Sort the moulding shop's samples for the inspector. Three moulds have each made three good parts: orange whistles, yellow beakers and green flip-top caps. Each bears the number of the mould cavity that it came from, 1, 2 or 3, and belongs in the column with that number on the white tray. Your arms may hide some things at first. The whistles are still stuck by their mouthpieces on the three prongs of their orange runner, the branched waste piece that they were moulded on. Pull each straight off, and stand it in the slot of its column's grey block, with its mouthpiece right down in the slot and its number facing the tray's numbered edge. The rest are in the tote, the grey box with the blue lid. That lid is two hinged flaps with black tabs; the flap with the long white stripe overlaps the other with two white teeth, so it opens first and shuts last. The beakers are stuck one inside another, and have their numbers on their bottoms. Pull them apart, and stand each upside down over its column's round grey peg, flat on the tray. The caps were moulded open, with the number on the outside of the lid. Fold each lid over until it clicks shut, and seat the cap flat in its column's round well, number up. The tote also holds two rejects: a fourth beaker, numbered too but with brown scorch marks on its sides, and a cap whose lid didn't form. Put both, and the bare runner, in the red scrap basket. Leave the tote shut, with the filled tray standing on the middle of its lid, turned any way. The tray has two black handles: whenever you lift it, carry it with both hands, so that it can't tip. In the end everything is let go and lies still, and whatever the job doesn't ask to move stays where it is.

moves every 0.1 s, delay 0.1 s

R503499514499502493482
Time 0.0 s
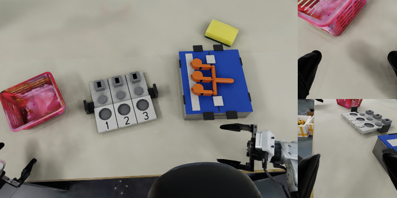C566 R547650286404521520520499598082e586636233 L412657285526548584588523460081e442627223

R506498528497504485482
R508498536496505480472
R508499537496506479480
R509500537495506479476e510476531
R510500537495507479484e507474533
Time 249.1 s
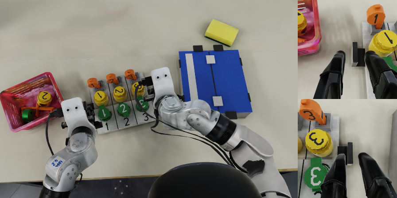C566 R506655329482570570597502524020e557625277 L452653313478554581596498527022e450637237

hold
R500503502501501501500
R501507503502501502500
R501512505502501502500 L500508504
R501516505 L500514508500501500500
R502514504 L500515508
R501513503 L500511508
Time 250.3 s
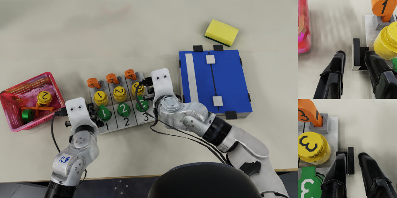C566 R506660332481567572597503523020e555626276 L452662316479555581596498527022e452638238

R501510501 L500504506
R501510501 L500504506
R501508500 L501502505
R500506499 L501499503
R501505499 L501498502
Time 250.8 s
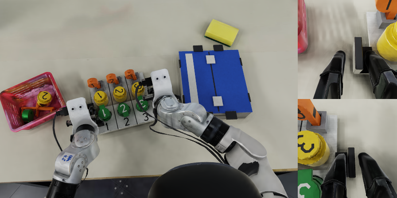C566 R505662333481567572597503523020e554627276 L451664318479555581596498527022e452639239

R501504498 L501497502
R501504498 L501497502
R501504498499501500480 L501498502501501500478
R501503499499501500480 L501498502501501500478
R501502499499500500493 L500498501500501500492
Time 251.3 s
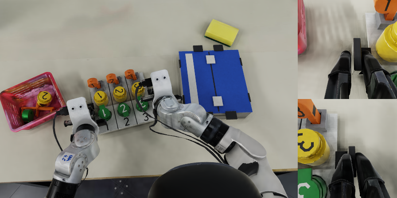C566 R505663333481568571597503523008e554627276 L452664318479555581597498526008e452639239

R500502499499500500493 L500498501500500501493
R500502499500500500493 L500499501500500500493
L500499500500500500493
hold
hold
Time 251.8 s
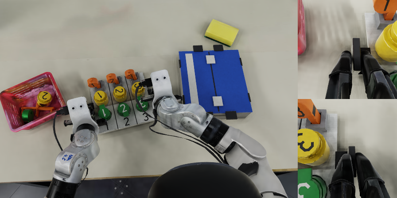C566 R505663333481567571597503523008e554627276 L452664318479555581597498526008e452639239

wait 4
R501496500 L500494500
R501491500 L500489500
R500481500 L500480501
R500471501 L500471503
R504462504 L504463505504500500493
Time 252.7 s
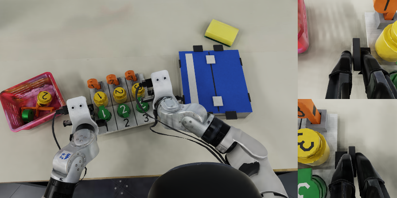C566 R506662332481569570597504523008e555626276 L452662317479558579597499526008e452638240

R507460505 L508461506504500500493
R516463505 L517463506503500500493
R522465505 L523465506
R529470505501501500493 L530472508503501499493
R533475504 L533477509503502499493
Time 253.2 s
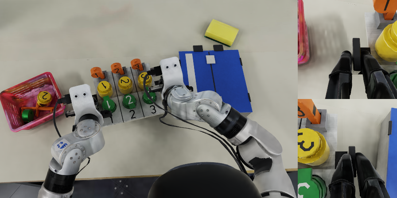C566 R512649334481568571597504523008e561621277 L458649319479556580597500525008e453636247

R538483503500503500493e520499493 L538485511502503499493
R540489503500504500493e519503490 L540491512502504500493
R531492503501504500493 L530496510502503500493
R531490504503503500493 L530494511503503499493
R534491504503504500493 L534493512503504500493
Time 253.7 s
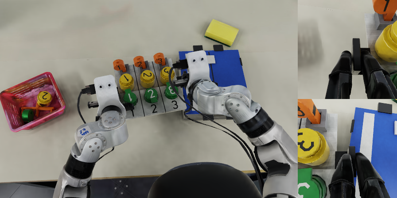C566 R528646335485569570598504517008e570621275 L473645323484556581598499520008e461637256

R529490504502503500493 L530493511502503499493
R530491504502504500493 L530494511502503499493
R535492503502504500493 L535494512503504500493
R531492503502504500493 L531494511503503499493
R531490504502504500493e509500492 L531493512503503499493
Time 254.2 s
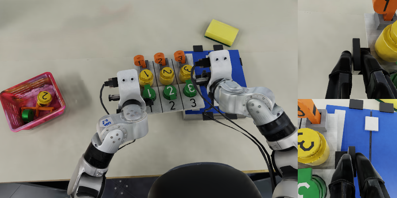C566 R542646336490569571599504511008e577619271 L487646328489557582599499514008e469636262

R535491505502504501493e510499491 L535492513503504500493
R531491504502504501493 L531493512503503500493
R532490504503504500493 L532493512503503499493
R535491504502504500493 L536493512503504499493
R531490504503503500493 L531492511503503500493
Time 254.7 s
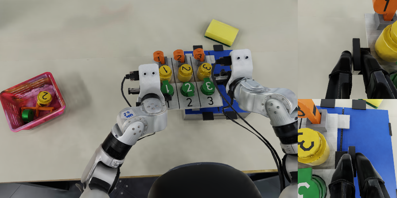C566 R556646337494570572600503505008e581619267 L500646332494557582600499508008e476634267

R531491504502504501493 L532492512503503500493
R534492504502504501493 L535492512503504500493
R530491504502504501493 L531492512504503500493
R526493504503503501493 L527494510504502499493
R524494504503503501493 L525494510504502500493
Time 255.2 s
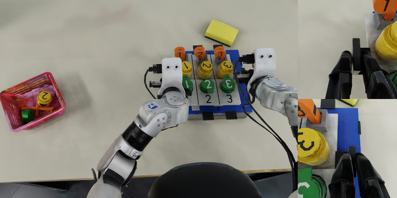C566 R569646338498570571600503499008e586616264 L514646336499558582600499502008e485630270

R523493504503503501493 L523494510504502500493
R514491505503502501493 L515492508504501500493
R507496504503501501493 L509496506504500500493
R504499504503501501493 L506499505505500500493
R503499505504500501493 L505499505505500500493
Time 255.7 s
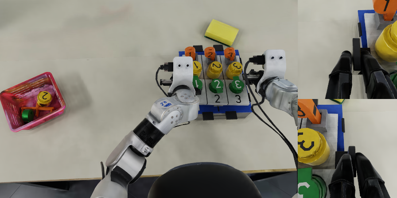C566 R576648338500570571600503496008e587615263 L520649338502558581600499499008e490627271

R501498505504500501493 L504498504505500499493
R501499503 L503499503504500500493
R501501502 L503501503503500500493
R501503502 L503502502
R501505501 L502504501
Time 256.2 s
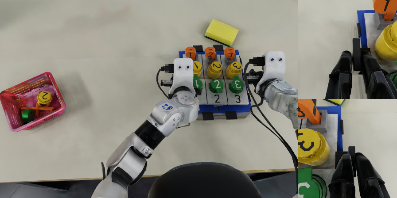C566 R576650340500568574600504496008e587617262 L521650339502556583600498499008e490628271

R500504500 L502503500
R501504499 L502502500
R501504498 L502502499
R501504498 L502502499
R500504498 L502502499
R500504498 L502502499
R501504498 L502502499
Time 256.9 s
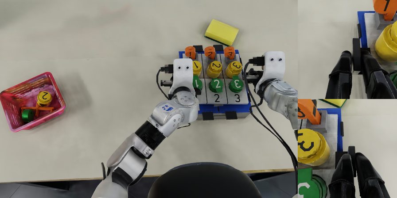C566 R576650340500566575600504496008e587617262 L521650340502554584600498500008e490628271

R501504498
R500504498 L501502499
R500503498 L501502499
R500503498498500500514 L501502499500500501514
R500504498498500500512 L501502499500500501512
R501502499499500500508 L501501499500500501509
R501494502 L502498499
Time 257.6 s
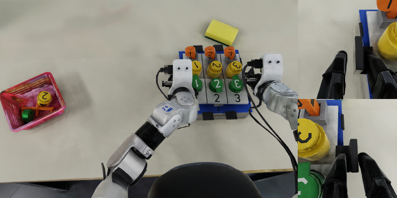C566 R576652339500569572600504497019e586617262 L520651340501555584600498500019e490628271

R501494502 L502498500
R502495502 L502498500
R501495502 L502498500
R501496502 L501498500
R501490498 L501493497
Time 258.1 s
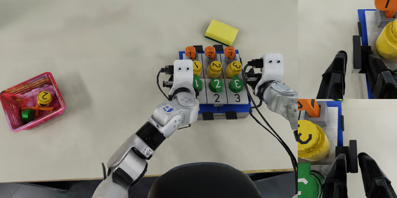C566 R576652339500569573600504497019e587617262 L521651340501555584600498500019e490628271

R500485495 L501487494
R499482492 L499483491
R498485490500498502500 L498483491499501499500
R504485489503493502505 L493484491501506498505
R508485489506488502505 L489486490502510498505
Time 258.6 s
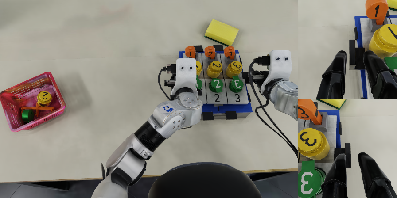C566 R578645337500567574600503498020e589614260 L521645337503553585600499498020e488629271

R511483490509484502508 L485484490504514498508
R513481492511482502506 L486482489504518497506
R515481493513482502509 L485482489505520497509
R517481493513482502506 L486482488505520496507
R518480492513482501509 L486482488505520496509
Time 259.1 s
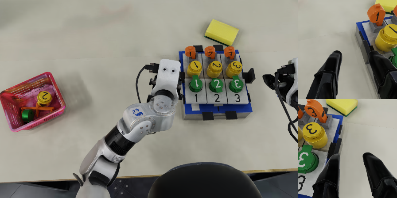C566 R584638332475555580597508524034e595609251 L512637334524546586596500473034e473630269

R520479491513482501506 L485482488505520496506
R514488493508489500500 L491488492503513497500
R510495496504496500500 L497493496501506497500
R503501498 L500497500
R504501499 L497498501
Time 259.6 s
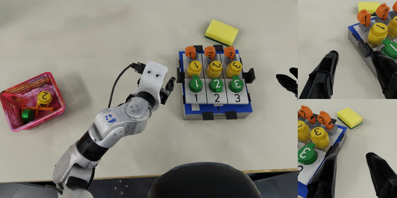C566 R589632330462544581592506540039e595608249 L510633331540541582590500456039e463628266

R503502499 L495499502
R503502499 L495498502
R502502499 L496499502
L498500501
hold
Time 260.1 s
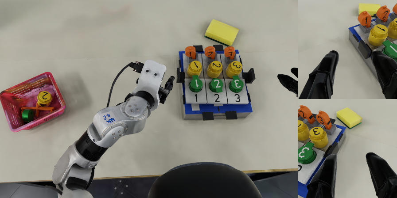C566 R590633330462544581592506539039e596608249 L509633331540541582590498456040e462628266

hold
hold
hold
hold
hold
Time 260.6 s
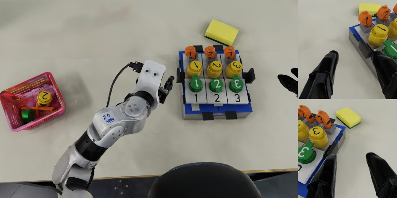C566 R590633330462544581592506539039e596609249 L509633331540541582590498457040e462628266

hold
hold
hold
hold
hold
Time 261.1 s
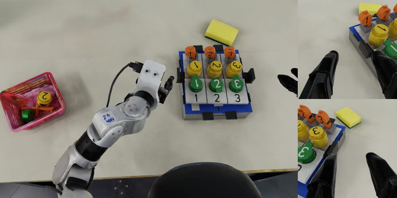C566 R590633330462544581592506539039e596609249 L509633331540541582590498457040e462628266

hold
hold
hold
hold
hold
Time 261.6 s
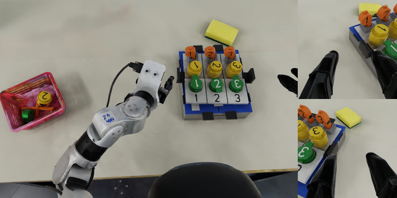C566 R590633330462544581592506539039e596609249 L509633331540541582590498457040e462628266

done
